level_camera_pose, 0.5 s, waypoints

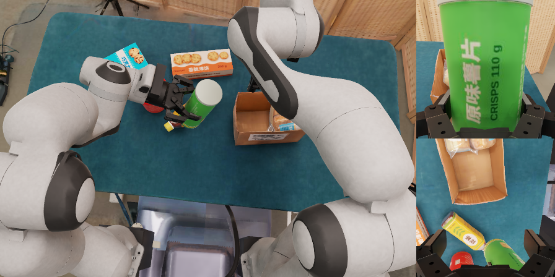R 124 845 448, -13 98 -16, -11 -18 -98, 85. L -21 939 400, 92 37 -16, -15 -5 -99, 64. Camera 1194, 1 95 30, 100 -1 0
R531711362487598484489482402085 L495735350592537484485495401064

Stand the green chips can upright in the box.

R510694362500600499481499402085 L499731364598509481481500402024
